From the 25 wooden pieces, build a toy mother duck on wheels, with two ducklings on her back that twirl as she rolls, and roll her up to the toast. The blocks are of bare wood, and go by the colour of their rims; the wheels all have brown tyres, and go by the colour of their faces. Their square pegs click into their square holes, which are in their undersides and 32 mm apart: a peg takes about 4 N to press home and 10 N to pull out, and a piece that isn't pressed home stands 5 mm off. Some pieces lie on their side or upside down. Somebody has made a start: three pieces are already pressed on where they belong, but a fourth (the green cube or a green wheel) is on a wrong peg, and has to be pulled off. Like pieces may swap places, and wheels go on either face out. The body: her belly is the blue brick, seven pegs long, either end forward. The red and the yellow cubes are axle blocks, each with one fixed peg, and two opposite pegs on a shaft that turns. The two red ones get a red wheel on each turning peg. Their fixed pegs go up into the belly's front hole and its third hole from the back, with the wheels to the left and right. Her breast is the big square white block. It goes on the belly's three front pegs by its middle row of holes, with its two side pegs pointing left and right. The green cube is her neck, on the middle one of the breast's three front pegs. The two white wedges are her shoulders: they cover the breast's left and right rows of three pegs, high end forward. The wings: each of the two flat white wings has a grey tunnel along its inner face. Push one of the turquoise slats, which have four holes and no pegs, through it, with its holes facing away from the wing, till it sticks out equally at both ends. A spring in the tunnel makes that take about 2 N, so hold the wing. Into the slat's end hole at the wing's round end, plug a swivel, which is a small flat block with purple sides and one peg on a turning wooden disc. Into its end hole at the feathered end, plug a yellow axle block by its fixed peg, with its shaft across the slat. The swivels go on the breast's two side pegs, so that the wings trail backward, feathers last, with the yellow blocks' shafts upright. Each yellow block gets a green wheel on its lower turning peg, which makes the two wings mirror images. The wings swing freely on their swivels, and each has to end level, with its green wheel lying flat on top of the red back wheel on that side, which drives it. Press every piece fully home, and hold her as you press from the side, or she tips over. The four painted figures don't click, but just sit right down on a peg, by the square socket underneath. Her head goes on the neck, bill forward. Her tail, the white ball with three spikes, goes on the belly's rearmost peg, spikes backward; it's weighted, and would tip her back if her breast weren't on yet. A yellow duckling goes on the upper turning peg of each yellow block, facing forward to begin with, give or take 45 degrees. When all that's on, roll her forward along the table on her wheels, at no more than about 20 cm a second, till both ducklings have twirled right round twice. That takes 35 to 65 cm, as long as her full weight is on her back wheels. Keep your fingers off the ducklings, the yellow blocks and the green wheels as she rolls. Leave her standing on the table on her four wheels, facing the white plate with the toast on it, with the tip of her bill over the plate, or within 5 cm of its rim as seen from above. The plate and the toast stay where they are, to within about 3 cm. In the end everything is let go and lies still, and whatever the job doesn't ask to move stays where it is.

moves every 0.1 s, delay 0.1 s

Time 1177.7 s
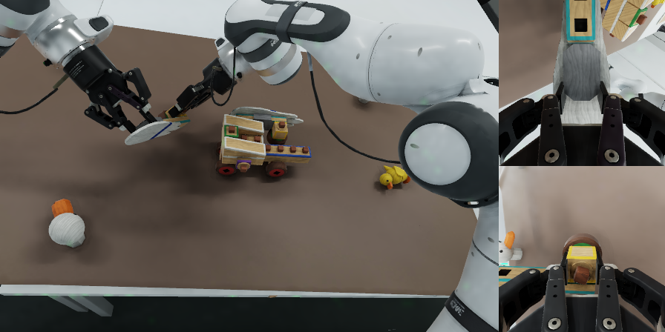C556 R481659384431565468530566569032e585569312 L475635351570556455570434527042e407544275

R499496490
R498494488500501499490
R497493487
R497492486
R498491486
R498490486500502498490
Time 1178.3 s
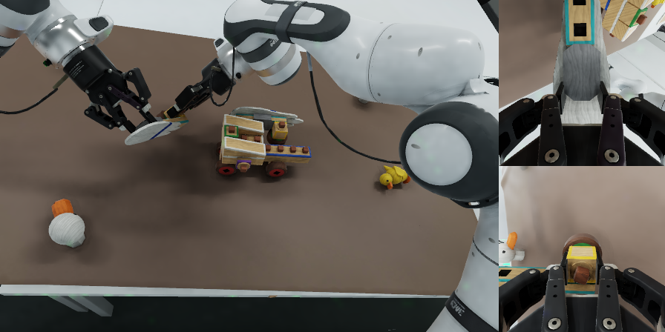C556 R480659383431564467529567568032e585569312 L475635351570556455570434527042e407544275

R499492488500502497490
R499494489500502497490
R500495491500502497490
R500496492
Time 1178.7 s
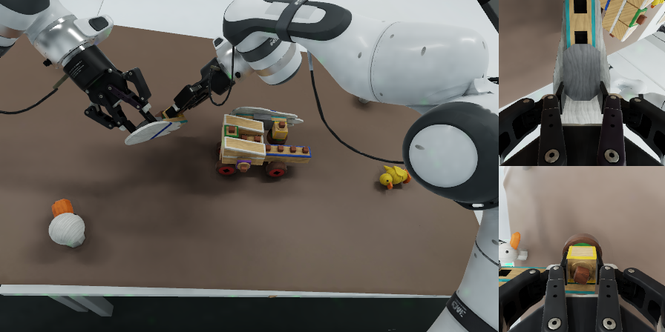C556 R480657382431564467529567568032e585568311 L475635351570556455570434527042e407544275

R500497492
R500496492
R500497493
R501498495
